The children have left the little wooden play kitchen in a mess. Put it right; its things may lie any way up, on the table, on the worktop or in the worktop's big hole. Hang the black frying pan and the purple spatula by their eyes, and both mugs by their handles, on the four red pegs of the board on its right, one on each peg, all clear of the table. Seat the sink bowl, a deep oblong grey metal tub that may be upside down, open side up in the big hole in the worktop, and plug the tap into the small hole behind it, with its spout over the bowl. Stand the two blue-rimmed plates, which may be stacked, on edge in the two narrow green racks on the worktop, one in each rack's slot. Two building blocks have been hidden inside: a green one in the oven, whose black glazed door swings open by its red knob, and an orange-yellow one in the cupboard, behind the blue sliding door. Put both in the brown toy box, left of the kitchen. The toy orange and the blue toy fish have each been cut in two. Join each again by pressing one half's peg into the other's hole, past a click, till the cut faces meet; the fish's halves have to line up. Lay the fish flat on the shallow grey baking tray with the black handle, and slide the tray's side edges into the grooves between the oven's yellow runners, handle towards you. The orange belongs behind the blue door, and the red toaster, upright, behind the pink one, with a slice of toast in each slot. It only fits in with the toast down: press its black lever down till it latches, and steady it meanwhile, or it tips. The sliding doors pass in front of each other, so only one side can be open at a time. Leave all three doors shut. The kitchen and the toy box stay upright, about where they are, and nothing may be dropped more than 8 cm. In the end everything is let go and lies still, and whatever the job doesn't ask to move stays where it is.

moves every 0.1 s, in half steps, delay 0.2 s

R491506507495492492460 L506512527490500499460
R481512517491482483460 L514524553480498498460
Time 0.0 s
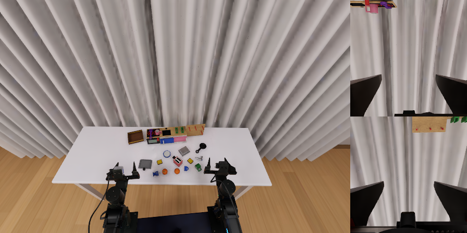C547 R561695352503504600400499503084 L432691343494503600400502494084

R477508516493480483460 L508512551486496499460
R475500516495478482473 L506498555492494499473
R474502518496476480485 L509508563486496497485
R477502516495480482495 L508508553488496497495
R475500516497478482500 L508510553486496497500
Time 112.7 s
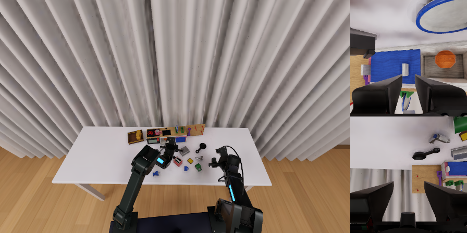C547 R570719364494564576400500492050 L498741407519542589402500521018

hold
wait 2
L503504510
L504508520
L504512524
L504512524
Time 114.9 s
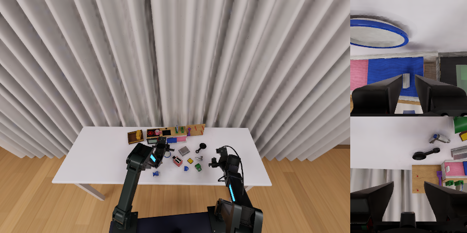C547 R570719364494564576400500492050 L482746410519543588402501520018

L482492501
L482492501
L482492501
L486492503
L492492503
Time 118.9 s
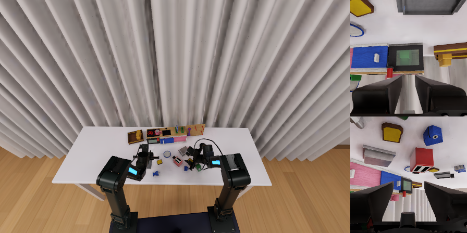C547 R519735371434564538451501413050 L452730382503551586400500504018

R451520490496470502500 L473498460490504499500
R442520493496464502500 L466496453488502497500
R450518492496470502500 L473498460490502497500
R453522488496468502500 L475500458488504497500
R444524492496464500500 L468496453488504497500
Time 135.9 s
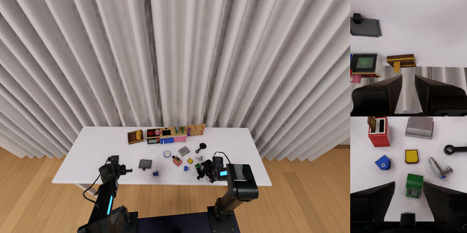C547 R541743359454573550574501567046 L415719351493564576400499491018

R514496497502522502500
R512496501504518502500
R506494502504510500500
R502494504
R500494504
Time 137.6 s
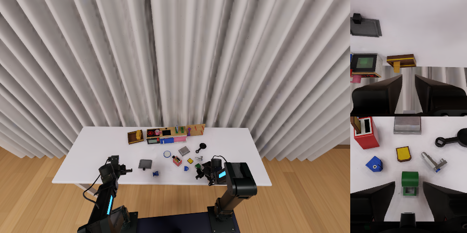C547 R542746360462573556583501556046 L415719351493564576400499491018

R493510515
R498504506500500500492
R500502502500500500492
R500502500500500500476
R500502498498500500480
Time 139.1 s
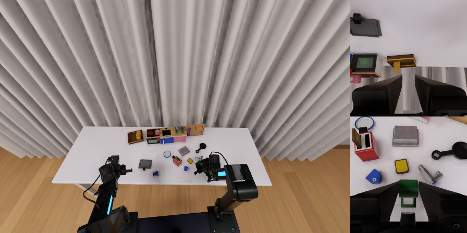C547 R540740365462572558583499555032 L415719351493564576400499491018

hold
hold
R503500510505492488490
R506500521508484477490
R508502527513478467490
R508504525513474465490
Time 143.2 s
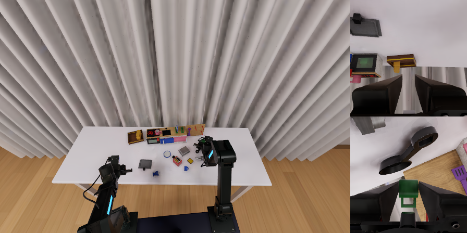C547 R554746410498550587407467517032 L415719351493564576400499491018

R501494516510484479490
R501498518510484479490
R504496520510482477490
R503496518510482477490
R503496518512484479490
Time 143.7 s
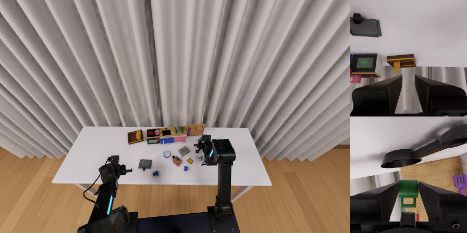C547 R555746414495545589401484503032 L415719351493564576400499491018

R501498516512484479490
R501496514509486483490
R499494508507492491490
R498496504504496496490
R498498502
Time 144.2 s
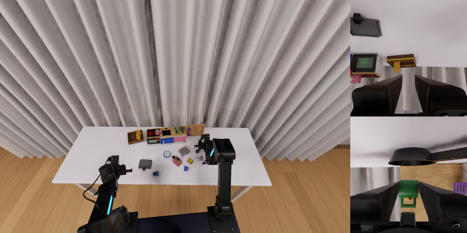C547 R556746418492541591400499492032 L415719351493564576400499491018

hold
R496498502
hold
hold
hold
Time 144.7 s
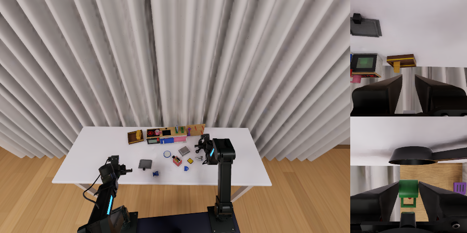C547 R556745418492540591400500491032 L415719351493564576400499491018

hold
hold
R499500508
R497502518
R496506522
R496510520
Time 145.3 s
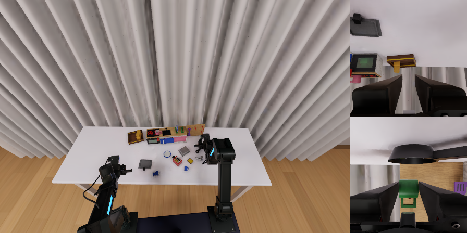C547 R556745419491539592400500491032 L415719351493564576400499491018

R497506512
R497506510
R499508512
R499508512500500500490
R499510510
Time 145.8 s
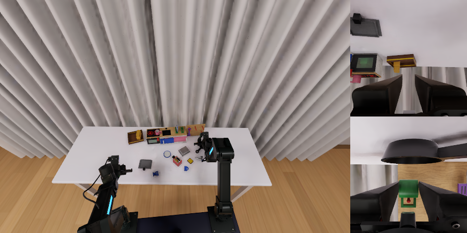C547 R555746423491538592401500490032 L415719351493564576400499491018

R499510512
R499508512
R500506506
R500506500
hold
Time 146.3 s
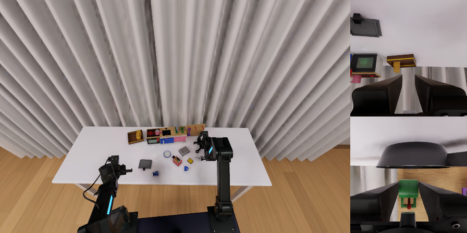C547 R555747426491538592401500490032 L415719351493564576400499491018

hold
hold
R500502500498500500514
R498502500498500500514
R498502500498500500511
hold
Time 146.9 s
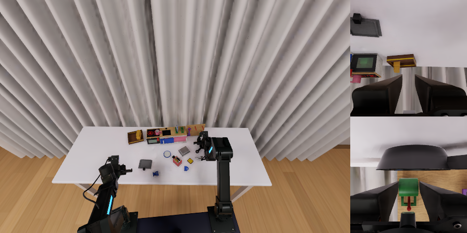C547 R555748426491538592401500490034 L415719351493564576400499491018

hold
hold
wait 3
R503492486
R504486470
R505482464
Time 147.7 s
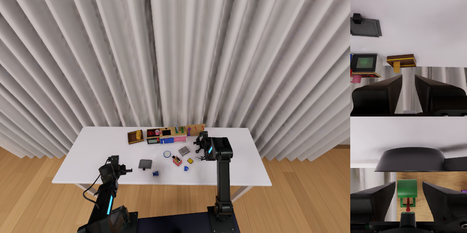C547 R555748426490540591401500490044 L415719351493564576400499491018

R507480464
R498486450
R491490435
R484492428502498500500
R487490457
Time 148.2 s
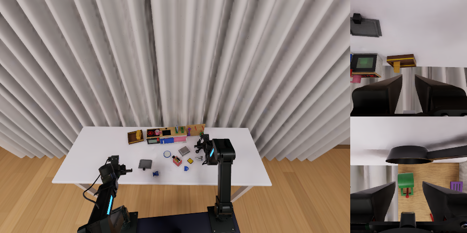C547 R555745415490540591401500490044 L415719351493564576400499491018

R489494463502484500500
R484500455498470498500
R474504444494458496500
R474504446494456496500
R470508443494456496500
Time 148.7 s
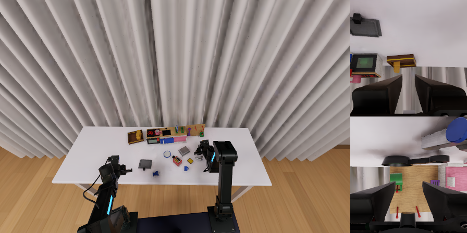C547 R551745402480542589403500478044 L415719351493564576400499491018

R469512439492456495500
R467512439492454495500
R469512439492454497500
R467514431492458497500
R466516427494462498500
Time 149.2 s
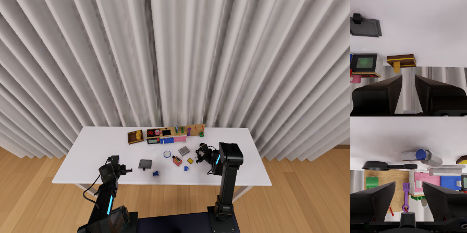C547 R545746390453547575415501447044 L415719351493564576400499491018

R474510448496472498500
R479506458498486500500
R483504461
R481504460
R486502473
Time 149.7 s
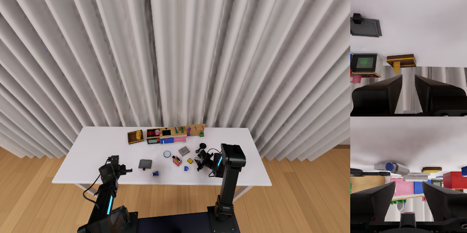C547 R539749377440551562428500430044 L415719351493564576400499491018

R490502479
R493502483
R493502483
R493502483
R493502483
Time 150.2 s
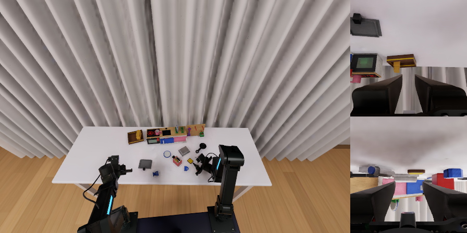C547 R537750372439550561429500430044 L415719351493564576400499491017

R493502485
R497502490
R498500494
hold
hold
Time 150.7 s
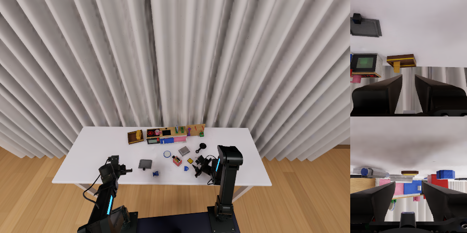C547 R535750369439550562429500430044 L415719351493564576400499491017

hold
hold
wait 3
R489508511
R478518522
R472522528
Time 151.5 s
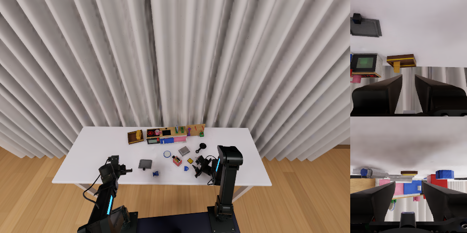C547 R535750369439550562429500430044 L415719351493564576400499491017

R472522528
R480516519
R491510511
R498506504500500500495
R500502500500500500495
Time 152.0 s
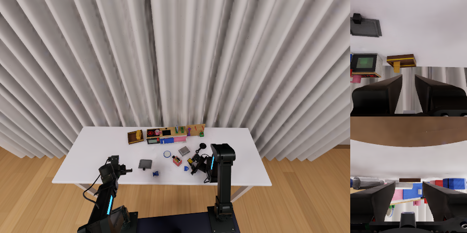C547 R529754375439550562429500430044 L415719351493564576400499491017

R500500500500500500476
R500500500500500500479
R500502500498500500487
R500502500498500500487
R500484498500500500487
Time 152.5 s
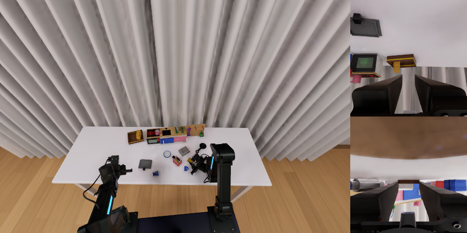C547 R529755375439550562429500430033 L415719351493564576400499491017

R500466498
R500454500
R498456500
R498476498
R500496498
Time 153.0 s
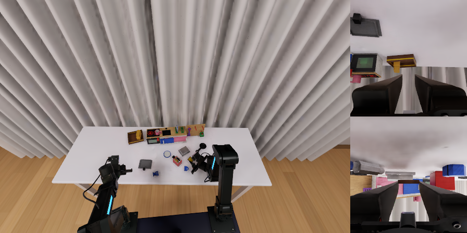C547 R529748375439549562429501430033 L415719351493564576400499491017

R500504498
hold
hold
R498496502486510499490
R496492502474518500490
R492490499466524499490
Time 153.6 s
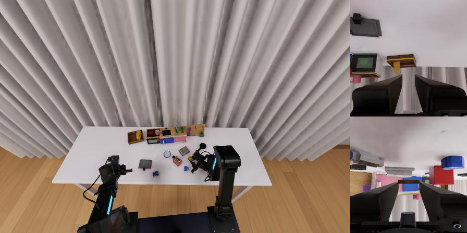C547 R529746374440551561428499430033 L415719351493564576400499491017

R494496496462526499490
R492496495462526499490
R492496495462526499490
R488496495462526499490
R488494497462528499490
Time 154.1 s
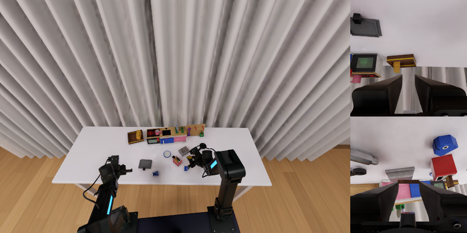C547 R527743375449564558419486444033 L415719351493564576400499491017

R488494495462528499490
R488494495462528499490
R486494495462526499490
R484492497464526499490
R484494495464526497490
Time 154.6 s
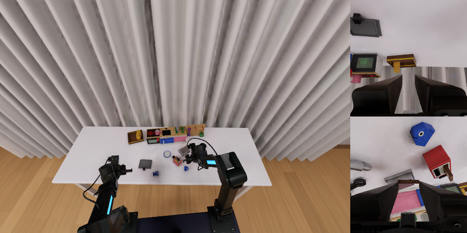C547 R523741374460579546409474467033 L415719351493564576400499491017

R485496493462526497490
R486496495462528497490
R484494495462528497490
R485496493464526497490
R485496493464526497490
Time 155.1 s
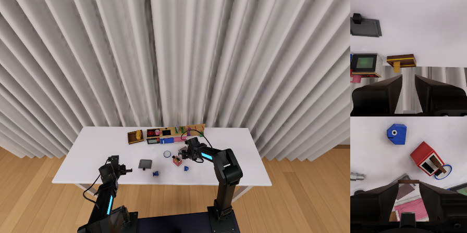C547 R518739374468590529405468493033 L415719351493564576400499491017

R487496493462526497490
R485496493462526497490
R485498489462526497490
R483498489462526499490
R485498491462526499490
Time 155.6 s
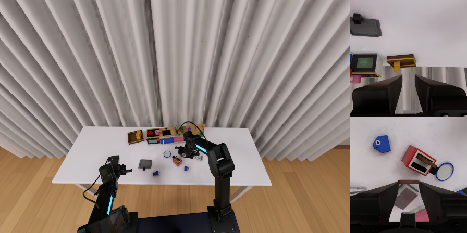C547 R514738375474596509406472521033 L415719351493564576400499491017

R485498491462526497490
R489500489462524497490
R489500487462524497490
R491500487460526497490
R493502489460526497490
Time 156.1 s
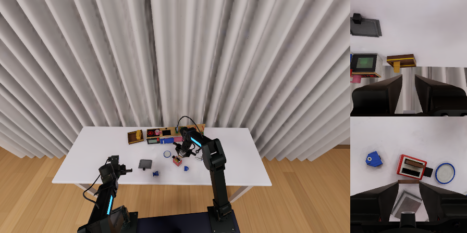C547 R509737375474595486413483547033 L415719351493564576400499491017

R497504488460526497490
R497504488460526497490
R501500488474516498490
R503498490486508497490
R505498492494502498490
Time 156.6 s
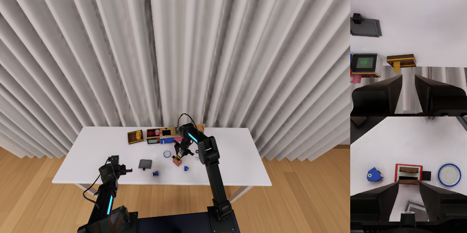C547 R507738374470589467424498565033 L415719351493564576400499491017

R504500494
R504500494
R502500494
R502500496
hold
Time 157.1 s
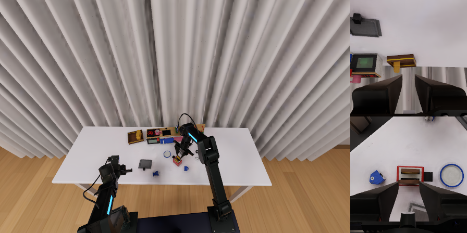C547 R507738373470588464425501566033 L415719351493564576400499491017

hold
hold
hold
R498502502496504502490
R494502506494508502490
R496510504494506502490
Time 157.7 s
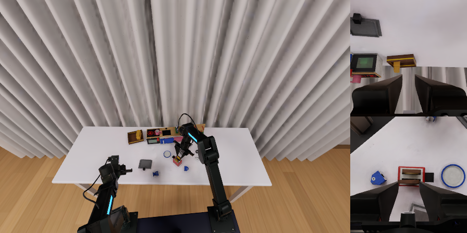C547 R507738373470588463425502566033 L415719351493564576400499491017

R498514500
R498516498
R498516502
R498516502
R498518502
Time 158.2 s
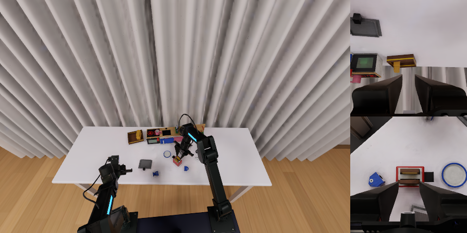C547 R506741374468587461427504569033 L415719351493564576400499491017

R498514500
R500508500
hold
hold
hold
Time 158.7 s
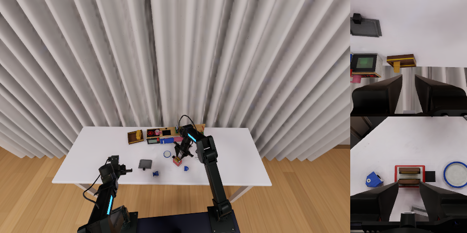C547 R506743374468587461427504569033 L415719351493564576400499491017

R498500502502500500514 L517508509500506500540
R498500502502500500514 L535516517500512500540
R498500502502500500510 L542520521500514498540
R500498500 L540518525500514500523
R506484506 L540518525500514500510
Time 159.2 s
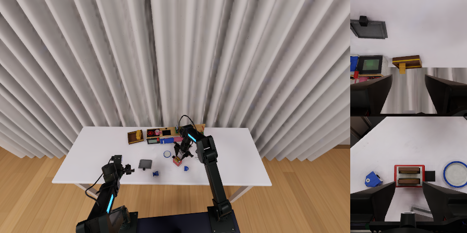C547 R506744374468587462427503569045 L420721353497565576400500497056

R509470513 L542518525502514500500
R515462515 L542518525502514500500
R519462512 L542518525502514500500
R515468507509494509477 L542516525502514500500
R512474505521488518477 L542516527502514500500
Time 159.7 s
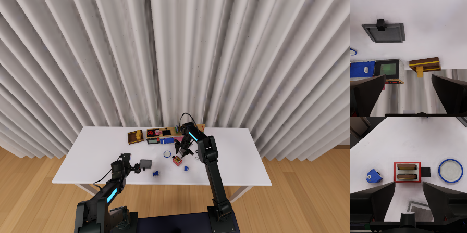C547 R507740376467587463428502569045 L430726357506565576400500509071

R505476510530484524487 L542514529504514500500
R501478514534484527500 L542514527504514500500
R501480514534484527500 L542514527502514500500
R501480514534484527500 L542516527502516500500
R499480514534482529500 L542518527502516500500
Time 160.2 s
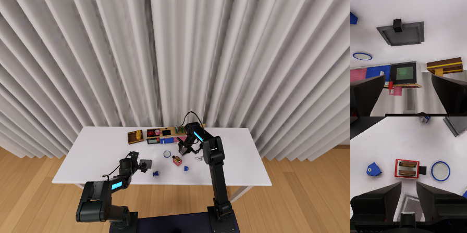C547 R510733377458587474424481562023 L441731363517565574403500523071

R499478512536482529500 L544518526502516500500
R497478512536482529500 L546514526502516500500
R497476512536482529500 L546516524502518500500
R497476512536482529500 L546518524502518500500
R497476510536482529500 L546520524502518498500
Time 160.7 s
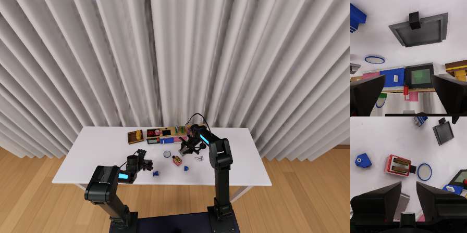C547 R511729378444582487424455547023 L450736368525565571406500533071

R497476508538484527500 L548518524502518498500
R495476508538484529500 L548518522502518500500
R495474510538482529500 L548518522502518500500
R495474510538482529500 L546520522500518500500
R497474508538482529500 L546520522500518500500
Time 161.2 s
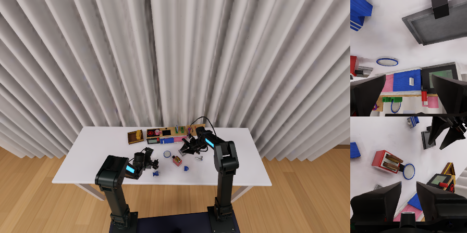C547 R511725378427569499433429523023 L462741374535565568411500547071

R497472508540482529500 L547522520500518500500
R497472508536484527500 L543522515500516500500
R496474506532486525500 L537518515500514500500
R498478506528488520500 L529514512500512500500
R498484506521492514500 L518512505498508500500
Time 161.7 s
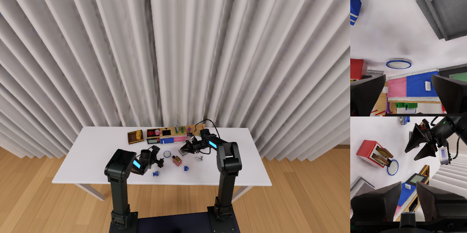C547 R511721378415552504447415498023 L472745380543564563418500557071

R498484506517492511500 L514512501498508500500
R498486504515492511500 L516512501498508500500
R500486502515494511500 L518512501498508500500
R498488502515494511500 L516512501498508502500
R498488504515494511500 L514512501498506502500
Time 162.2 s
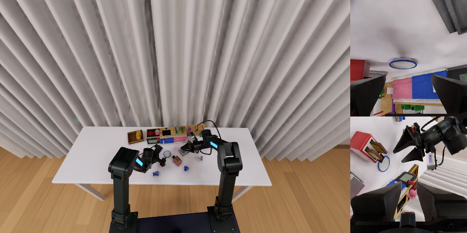C547 R511718379411544505455412486023 L477747382547564561421500562071

R498486504515494511500 L514514501498506500500
R500490502513494509500 L512512499498506500500
R500492502509496507500 L506508498
R500492502508498505500 L504506496
R498492504506498504500 L502508496
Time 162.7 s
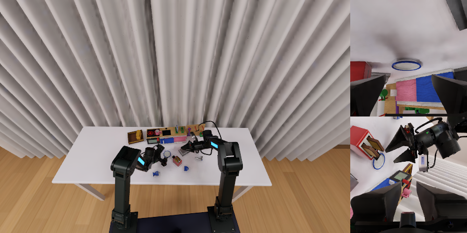C547 R511717379408539505461411479023 L479748383549564559423499564071

R498492504506498504500 L502506496
R498492504506498504500 L502506496
R500496502 L502504496
L500504498
hold
